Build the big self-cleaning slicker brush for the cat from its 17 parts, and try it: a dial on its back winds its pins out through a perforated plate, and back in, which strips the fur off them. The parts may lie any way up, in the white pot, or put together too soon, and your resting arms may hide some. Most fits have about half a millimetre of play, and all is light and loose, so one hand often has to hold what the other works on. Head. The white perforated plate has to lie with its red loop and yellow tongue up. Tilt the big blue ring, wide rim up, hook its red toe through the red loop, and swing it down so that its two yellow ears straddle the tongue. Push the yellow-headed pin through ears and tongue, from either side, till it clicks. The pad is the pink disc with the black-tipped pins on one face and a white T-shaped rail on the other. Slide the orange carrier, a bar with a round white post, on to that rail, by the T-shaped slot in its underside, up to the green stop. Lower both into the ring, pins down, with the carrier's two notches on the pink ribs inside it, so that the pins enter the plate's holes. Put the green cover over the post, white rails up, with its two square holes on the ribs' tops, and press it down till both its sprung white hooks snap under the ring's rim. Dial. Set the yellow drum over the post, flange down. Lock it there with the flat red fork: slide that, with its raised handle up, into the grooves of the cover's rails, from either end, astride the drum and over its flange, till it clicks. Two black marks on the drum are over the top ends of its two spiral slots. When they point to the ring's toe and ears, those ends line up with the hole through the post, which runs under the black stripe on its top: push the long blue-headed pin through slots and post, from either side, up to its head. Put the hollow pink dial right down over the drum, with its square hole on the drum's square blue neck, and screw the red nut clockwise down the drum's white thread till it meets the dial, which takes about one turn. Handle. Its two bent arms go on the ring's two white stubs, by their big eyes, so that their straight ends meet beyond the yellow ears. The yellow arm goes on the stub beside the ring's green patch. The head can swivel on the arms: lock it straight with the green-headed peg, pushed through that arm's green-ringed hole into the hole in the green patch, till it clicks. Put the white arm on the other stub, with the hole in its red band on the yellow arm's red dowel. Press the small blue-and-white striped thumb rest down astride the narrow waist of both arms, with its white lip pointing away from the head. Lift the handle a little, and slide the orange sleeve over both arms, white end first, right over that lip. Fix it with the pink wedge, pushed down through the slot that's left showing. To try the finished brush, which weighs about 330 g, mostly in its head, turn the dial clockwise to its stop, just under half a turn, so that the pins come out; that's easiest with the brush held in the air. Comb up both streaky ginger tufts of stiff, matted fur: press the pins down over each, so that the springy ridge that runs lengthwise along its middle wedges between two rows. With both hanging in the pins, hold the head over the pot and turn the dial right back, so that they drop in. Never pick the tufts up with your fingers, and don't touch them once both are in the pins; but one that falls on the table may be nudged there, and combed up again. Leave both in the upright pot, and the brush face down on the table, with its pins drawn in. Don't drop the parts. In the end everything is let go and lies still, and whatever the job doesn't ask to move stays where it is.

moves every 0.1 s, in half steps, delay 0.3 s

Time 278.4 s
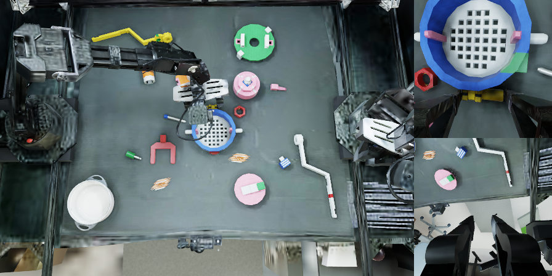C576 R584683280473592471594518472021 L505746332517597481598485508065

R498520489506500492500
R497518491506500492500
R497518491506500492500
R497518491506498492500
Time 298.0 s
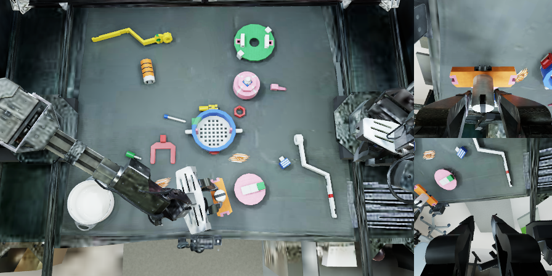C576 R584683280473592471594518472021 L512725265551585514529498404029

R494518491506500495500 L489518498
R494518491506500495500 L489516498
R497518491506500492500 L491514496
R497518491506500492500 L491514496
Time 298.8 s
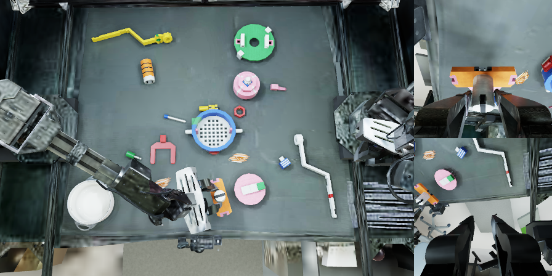C576 R584683280473592471594519472021 L511727265551585514528498404029

R496518492507500493500 L497504501
R497518491506500492500 L497504501
R497518491505500493500 L497504501
R495518489505500493500 L497506501
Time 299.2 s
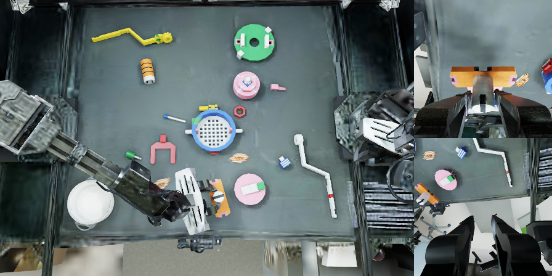C576 R584683280473592472594519472021 L511728265551585514528499404029

R495518489505500493500 L497504498
R495518489506500492500 L497504501
R497518491506500492500 L498504499
R497518491506498492500 L497504501
R496518492505500493500 L498504499
R495518489505500493500
R497518491506500495500
R496518492507500493500 L497504501
R497518491505500493500 L497504501
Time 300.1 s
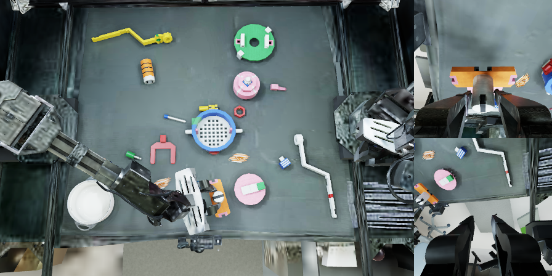C576 R584683280474592471594518472021 L511728265551585514528499404029

R498518489506500492500
R497518491506500492500
R495518489506500492500
R495518489505500493500
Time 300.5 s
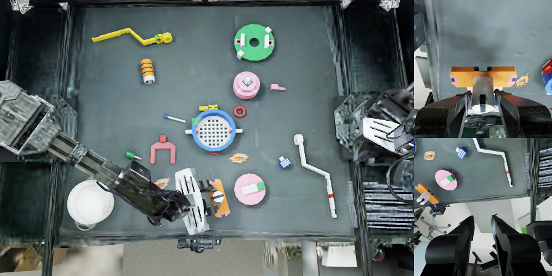C576 R584684280473592471594518472021 L510728265551585514528499404029

R497518491505500493500
R474530485512486501515
R454542483520474509515
R441552483525468513509
R440558485528466512500
R440558485528466512500
R441558486526466511500
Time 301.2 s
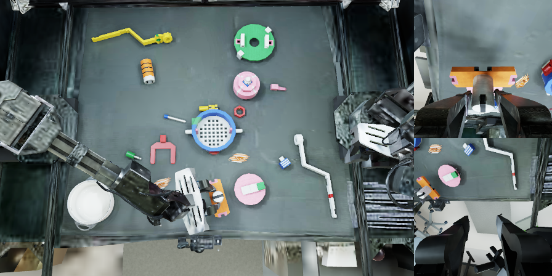C576 R579686279470592474595528486035 L510728265551585514528499404029

R446558490528466509500
R447556492528466509500
R451560493528464509500
R453560494528464509500
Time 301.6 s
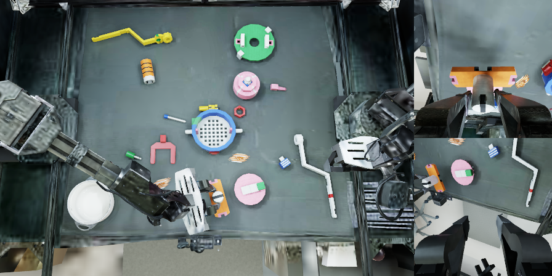C576 R570692277464591479591539511035 L510728265551585514528499404029

R456560494529464508500
R457560495528464505500
R461560497528464505500
R462562498528464505500
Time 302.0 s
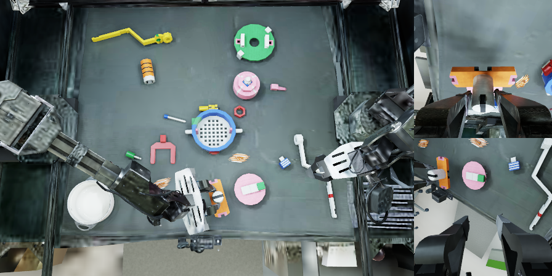C576 R562698276459590483581544538035 L510728265551585514528499404029

R465562498528464505500
R468562497528464505500
R471564500527464504500
R472562498527462504500
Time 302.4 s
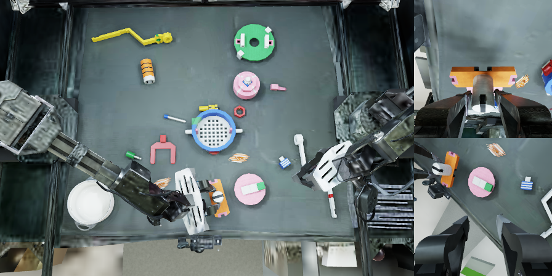C576 R555704275456589486566543561035 L510728265551585514528499404029

R474562499528462502500
R477564501528462502500
R480566501529462500500
R482564502528462502500
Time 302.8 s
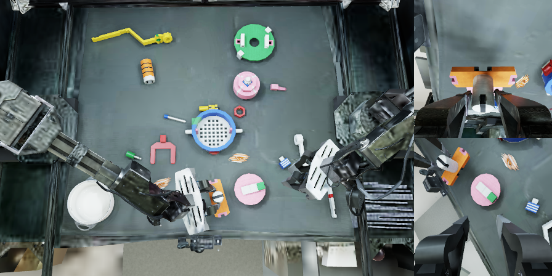C576 R550710274452587488547537581035 L510728265551585514528499404029

R484566501527460499500
R487566501527460499500
R491566503527462499500
R493568503527460499500
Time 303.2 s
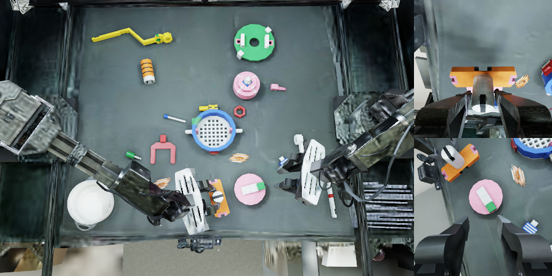C576 R546717274450586489523526594035 L510728265551585514528499404029

R496568499526460498500
R498566503524462497500
R501554506517474497500
R504548505513484495500
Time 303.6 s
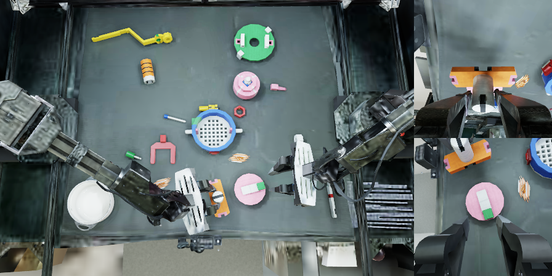C576 R543723273449585488498513599035 L510728265551585514528499404029

R505548506512486494500
R505548506512488494500
R507548507511488495500
R508548506512488494500
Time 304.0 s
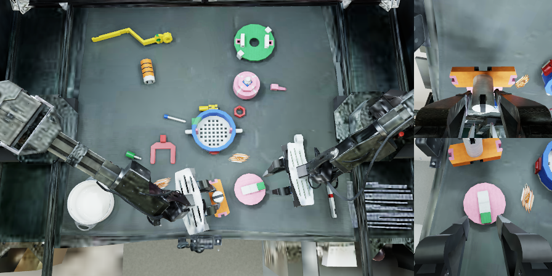C576 R542727273449585487485506599035 L510728265551585514528499404029

R509548508512490494500
R509544508509492494500
R510538510507496493500
R510534510506498492500
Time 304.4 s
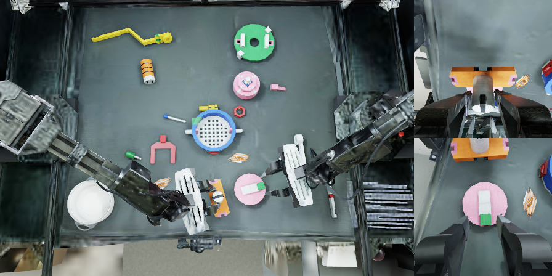C576 R541730272449585487478502597035 L510728265551585514528499404029

R512532511506500492500
R512532508506500492500
R512530508506500492500
R512530508506500492500
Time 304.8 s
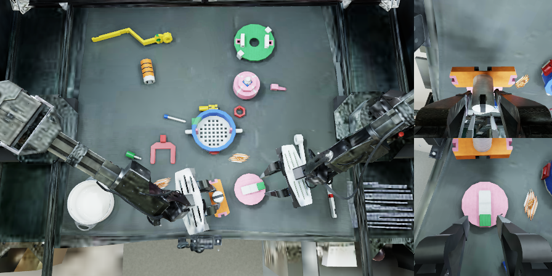C576 R541731272449585486476501597035 L510728265551585514528499404029

R512530508504500491500
R512530508506500492500
R512530508505500493500
R510530510505500493500
R512530508506500492500
R512528508506502492500
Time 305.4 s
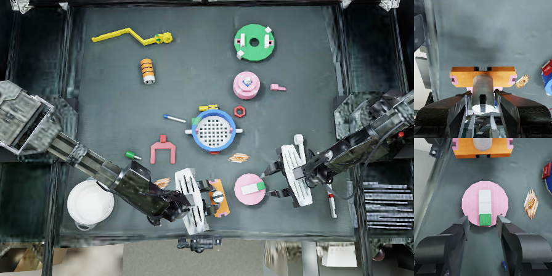C576 R541731272449585486476501597035 L510728265551585514528499404029

R510528510506502492500
R509528508506500492500
R510528507505500493500
R510528507505500493500
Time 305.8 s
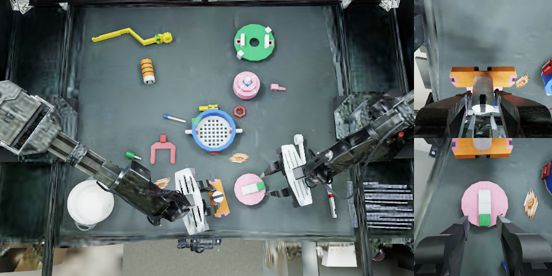C576 R541731273449585487476501597035 L510728265551585514528499404029

R510528507506500492500
R511528505505500493500
R510528507505500493500
R511528505505500493500
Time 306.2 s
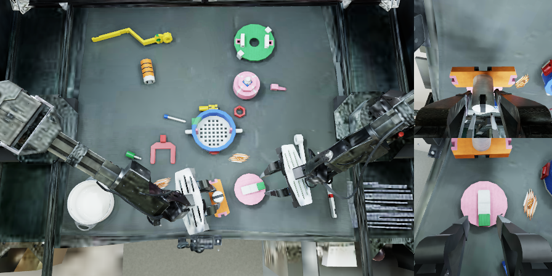C576 R541731273449585487476501597035 L510728265551585514528499404029

R510528507504500491500
R511528505504500491500
R510528507505500493500
R510528507505500493500
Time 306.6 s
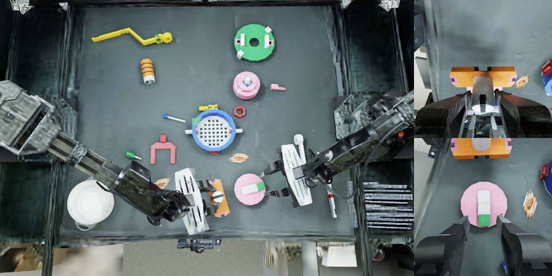C576 R541731273449585487476501597035 L510728265551585514528499404029

R510528507505500493500
R510530507506500492500
R510528507506500492500
R513546509505500489500
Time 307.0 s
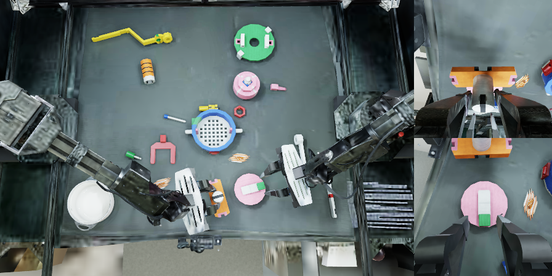C576 R541731273449585487476501597035 L510728265551585514528499404029

R513558509506498487500
R514562512506500487500
R513560514506500487500
R510556510507500490500
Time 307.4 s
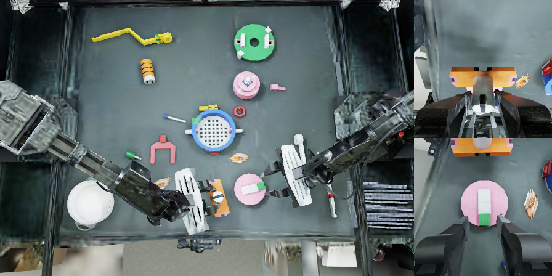C576 R541734272450586487475501597035 L510728265551585514528499404029

R512552508506500492500
R513548509506498492500
R512546508506498492500
R512548511506500492500
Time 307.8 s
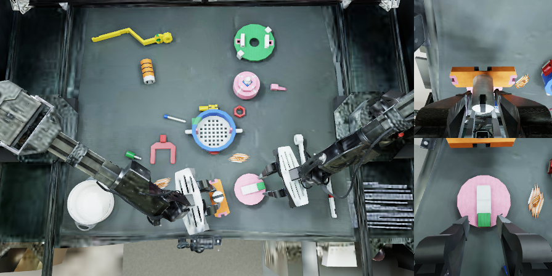C576 R541738273452587488476501597035 L510728265551585514528499404029

R512542511506500492500
R514538512506498492500
R514532512506500492500
R515528513506502492500
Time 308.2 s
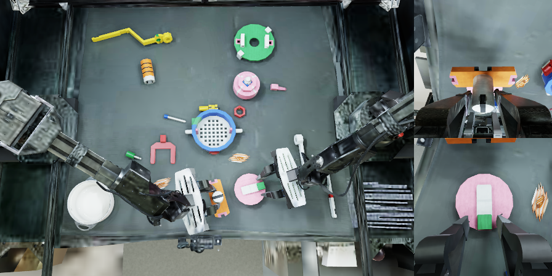C576 R540741272452587487475500597035 L510728265551585514528499404029

R515526513506502492500
R516526511506500492500
R515524510505500493500
R513524509505500493500
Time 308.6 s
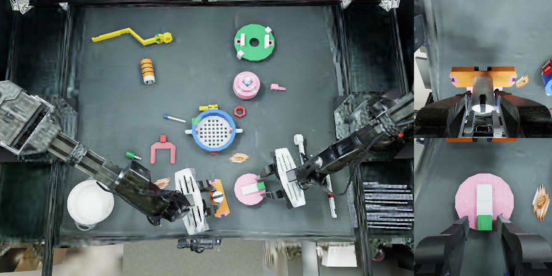C576 R540741273452587488476500597035 L510728265551585514528499404029

R515526510505500493500
R515524510503500492500
R513524509505500493500
R515526510505500493500
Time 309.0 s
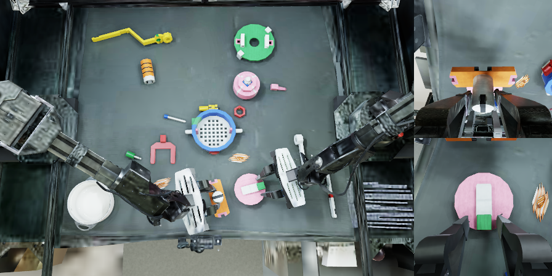C576 R540741273452587488475500597035 L510728265551585514528499404029

R513524509505500493500
R515526510504500491500
R516526511504502491500
R515526510505502493500
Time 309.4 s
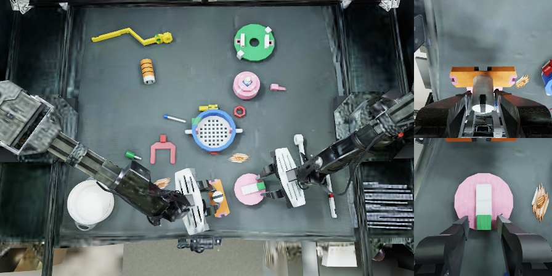C576 R540741273452587488475500597035 L510728265551585514528499404029

R513522509503502495500
R513522506505500493500
R514526507505498493500
R513524509505500493500
